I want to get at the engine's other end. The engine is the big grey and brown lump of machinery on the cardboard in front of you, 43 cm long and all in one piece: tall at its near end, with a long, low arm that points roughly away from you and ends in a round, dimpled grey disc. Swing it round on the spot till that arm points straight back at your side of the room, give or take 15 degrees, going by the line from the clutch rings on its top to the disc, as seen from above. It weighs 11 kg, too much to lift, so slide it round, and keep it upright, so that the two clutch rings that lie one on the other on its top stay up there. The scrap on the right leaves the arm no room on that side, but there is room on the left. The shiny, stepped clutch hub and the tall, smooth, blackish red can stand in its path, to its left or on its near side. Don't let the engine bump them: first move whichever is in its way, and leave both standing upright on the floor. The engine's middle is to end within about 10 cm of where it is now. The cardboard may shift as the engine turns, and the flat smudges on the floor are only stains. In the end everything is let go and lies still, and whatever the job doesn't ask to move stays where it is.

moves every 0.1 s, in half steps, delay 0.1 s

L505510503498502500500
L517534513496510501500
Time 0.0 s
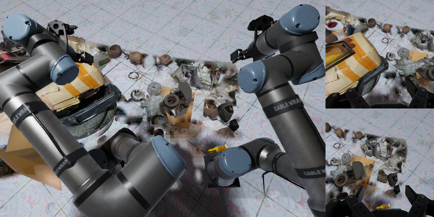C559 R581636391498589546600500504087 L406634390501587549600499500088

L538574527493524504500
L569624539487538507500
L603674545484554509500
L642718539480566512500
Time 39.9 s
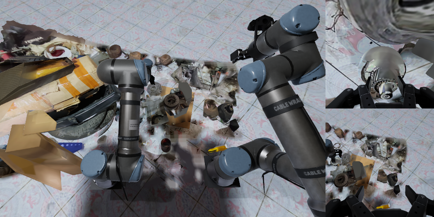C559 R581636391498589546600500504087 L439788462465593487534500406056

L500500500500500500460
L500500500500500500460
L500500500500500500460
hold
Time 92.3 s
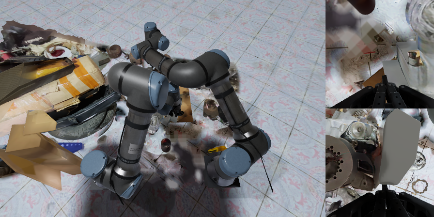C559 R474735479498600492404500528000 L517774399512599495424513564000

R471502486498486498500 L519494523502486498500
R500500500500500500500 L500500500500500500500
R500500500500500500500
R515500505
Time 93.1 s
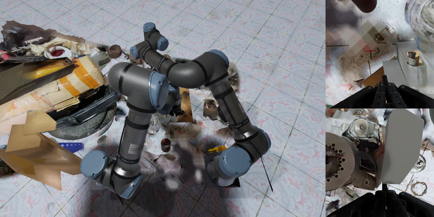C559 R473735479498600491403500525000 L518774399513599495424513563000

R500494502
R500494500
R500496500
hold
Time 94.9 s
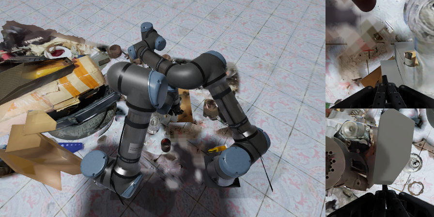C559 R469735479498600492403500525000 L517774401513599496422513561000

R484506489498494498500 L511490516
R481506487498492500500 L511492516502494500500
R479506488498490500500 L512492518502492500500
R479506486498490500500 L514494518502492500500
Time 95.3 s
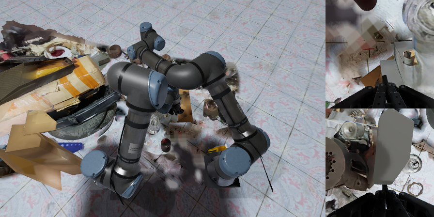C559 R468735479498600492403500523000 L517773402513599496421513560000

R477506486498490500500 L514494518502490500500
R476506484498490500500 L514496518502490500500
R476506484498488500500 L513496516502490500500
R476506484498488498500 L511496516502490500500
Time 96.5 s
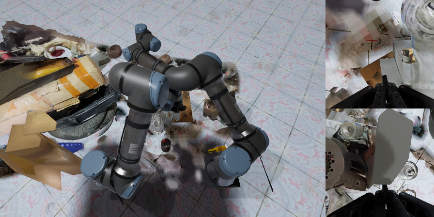C559 R461735475499600492401500510000 L521772406514599498414513550000

R483506487498492498500 L509498515502492500500
R485506487498492498500 L507498515502494500500
R485506487498492498500 L507498513502494500500
R485506489498494498500 L507498513502494500500
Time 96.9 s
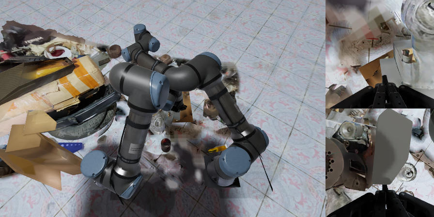C559 R460735475499600492400500507000 L522772407514599499412513547000

R485508489498494500500 L507498513500494500500
R487508488 L506498511
R487508488498494500500 L506498511500494500500
R487508488 L504498511
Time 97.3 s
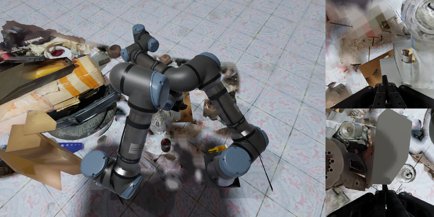C559 R459735474500600492400500505000 L522771408514599499411513545000

R489508488498494500500 L504498511
R489506488 L504498511502496500500
R489506488498494498500 L504498511
R492506489 L504498509
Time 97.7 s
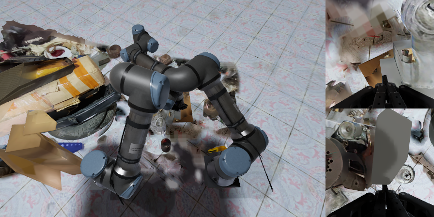C559 R458735473499600492400500503000 L523771409514599499411513543000

R492506489 L504498509502496500500
R492506489500496498500 L504498511
R490506490 L504498511
R490506490500496500500 L504498511502496500500
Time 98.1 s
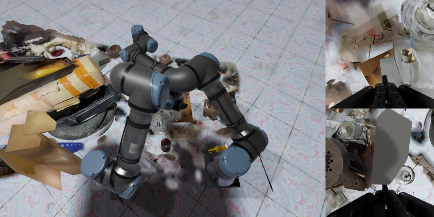C559 R457735473500600492400500502000 L523771409514599499410513542000

R489506488 L504498511
R492504489 L504498509
R494502491 L504498509
R495502493 L504500507
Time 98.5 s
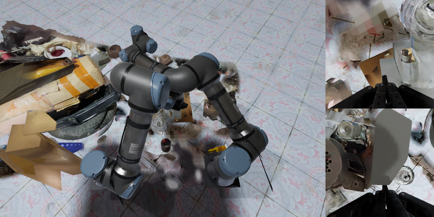C559 R456735472500600492400500501000 L523771410514599500409513540000

R495502493 L501500506
R496502493 L501500506
R496502493 L501500506
R496502493 L501500506
R497502495 L501500506
R495502495 L501498506
R495504495 L501498506
R495504495 L501498506
R495502495 L501498506
R495504495 L501498506
R497504495 L501498506
R497498505 L500494498
R497492515 L496490489
R498488523 L493486483
R500480522502500500500 L493476483
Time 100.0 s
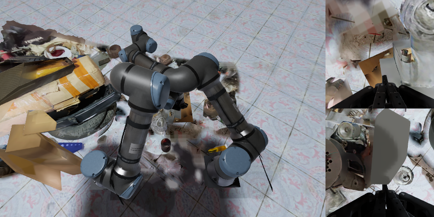C559 R456734472500600492400500500000 L523770410514599500409513540000

R502472520506500499500 L492470481
R501466516508500500500 L495462485
R500462512508498500500 L495458487
R500458510508498500500 L498460488
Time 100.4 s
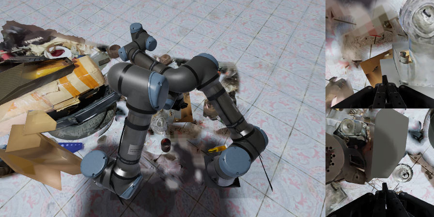C559 R456732475500600494400500500000 L523767408514599501409513540000

R499458506508498500500 L498458490
R499458504510498500500 L498458492
R498454502510498500500 L499456494
R498454502512498500500 L499454494
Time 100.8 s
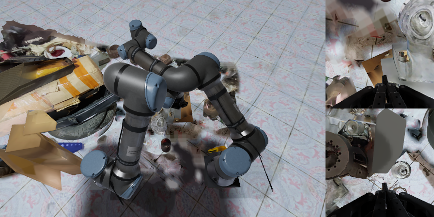C559 R456726476500600497400500499000 L522762408514599501409513540000

R498458500510498500500 L499458494
R500458500508498500540 L499458496498500500540
R500456500506500499540 L499458496498500500540
R500454500504500499540 L499456496498500500540
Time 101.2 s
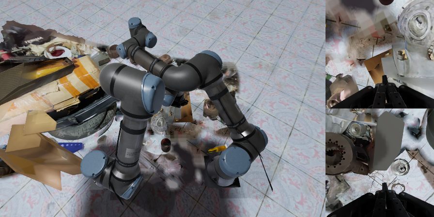C559 R456721476500600502400500498000 L522756407514599500409513540000

R500456500504500499540 L500456498500500500540
R498466500502500500540 L502466500500500500540
R498476500502500500540 L502478500500500500540
R498486500500500500540 L502488500500500500540
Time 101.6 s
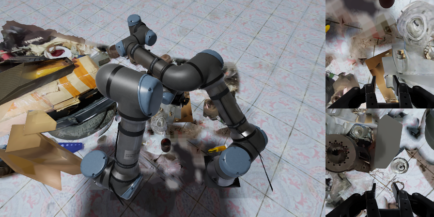C559 R456716476500600503400500498040 L522751407514599500409513540040

R498492500500500500540 L502494500500500500540
R498494500500500500540 L500498498500500500534
R498496500500500500532 L500500498500500500520
R498498500500500500517 L500500498500500500508
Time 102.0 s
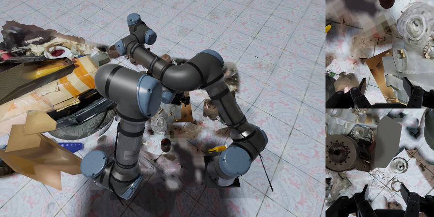C559 R456715476500600503400500498071 L522750407514599500409513540079

R500500498500500500508 L500502498500500500507
R500502498500500500506
hold
hold
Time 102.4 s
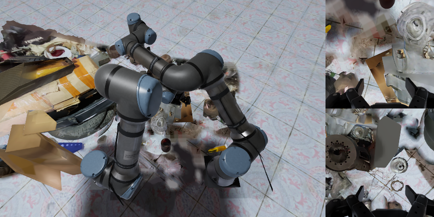C559 R456715476500600503400500498087 L522750407514599500409513540087

hold
hold
hold
hold
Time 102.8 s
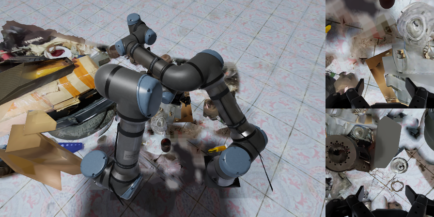C559 R456715476500600503400500498087 L522750407514599500409513540087

hold
hold
hold
hold
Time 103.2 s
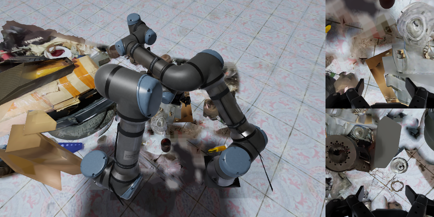C559 R456715476500600503400500498087 L522750407514599500409513540087

hold
hold
hold
hold
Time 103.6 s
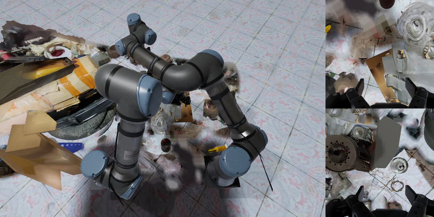C559 R456715476500600503400500498087 L522750407514599500409513540087

hold
hold
hold
hold
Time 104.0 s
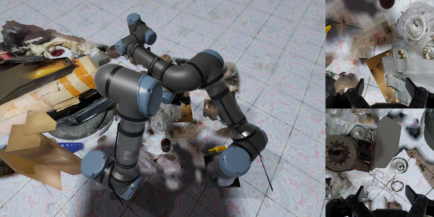C559 R456715476500600503400500498087 L522750407514599500409513540087

done
